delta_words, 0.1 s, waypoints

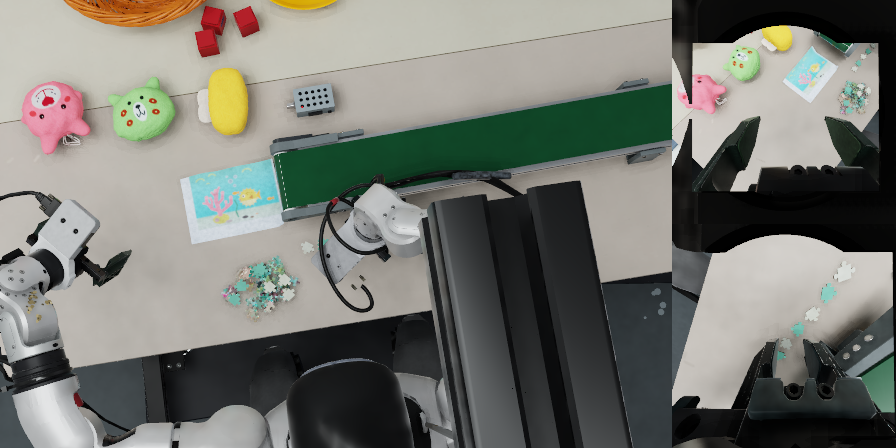R 46 1205 172, -2 100 -2, -70 0 72, 29. L -306 1085 157, 41 77 49, 77 -1 -64, 76. Camera 1240, 0 99 16, 100 0 0

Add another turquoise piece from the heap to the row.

R left 33 up 1 near 10 tipaway 1 cw 2 open 1 L left 1 up 1 tipaway 0 close 1
